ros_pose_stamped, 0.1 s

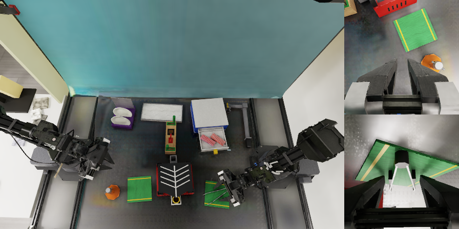R -129 -211 16, -26 55 -80, -91 -41 1, 49. L -59 251 213, -15 -55 -82, -97 26 0, 14. Camera -232 8 1034, 44 1 -90, 4 -100 1
right_pose: {position: {x: -0.1293, y: -0.2111, z: 0.0161}, orientation: {x: -0.796, y: 0.515, z: 0.271, w: 0.169}}
right_gripper: {position: 0.0493}
left_pose: {position: {x: -0.0591, y: 0.2512, z: 0.2134}, orientation: {x: 0.580, y: -0.757, z: 0.182, w: 0.239}}
left_gripper: {position: 0.0139}

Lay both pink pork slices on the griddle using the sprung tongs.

right_pose: {position: {x: -0.1295, y: -0.2107, z: 0.0171}, orientation: {x: -0.797, y: 0.514, z: 0.270, w: 0.168}}
right_gripper: {position: 0.0304}
left_pose: {position: {x: -0.0592, y: 0.2514, z: 0.2132}, orientation: {x: 0.580, y: -0.757, z: 0.182, w: 0.239}}
left_gripper: {position: 0.0152}
